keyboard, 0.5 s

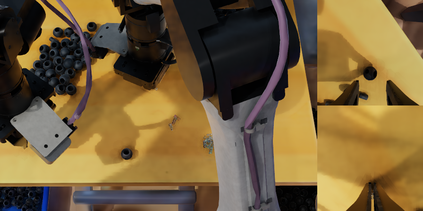R -17 743 475, 1 100 -1, 45 0 90, 2. L -195 716 366, 5 100 -6, -63 -1 -78, 30. Camera 755, 0 87 50, 100 0 0

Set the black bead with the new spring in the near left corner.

R> d1 r23 x2 L> a1 f13
